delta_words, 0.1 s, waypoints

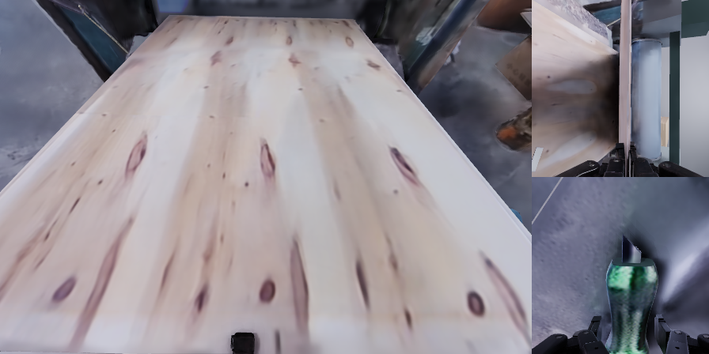R 508 847 202, -30 88 37, -77 0 -63, 58. L -20 304 -87, 1 38 93, 1 -93 38, 6. Camera 866, 1 94 34, 100 -1 0

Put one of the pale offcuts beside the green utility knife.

R left 1 up 47 near 1 tipaway 0 open 1 L up 1 tipaway 1 close 6
